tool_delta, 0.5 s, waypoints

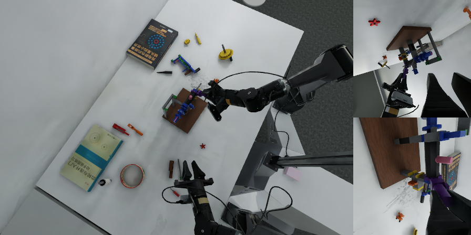R 123 712 294, -56 71 42, -53 -70 48, 17. L 47 698 1, -19 47 86, -94 -35 -2, 29. Camera 876, 0 97 26, 100 0 0

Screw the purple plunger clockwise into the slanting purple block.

R500500500500501500512 L500500500500500500499
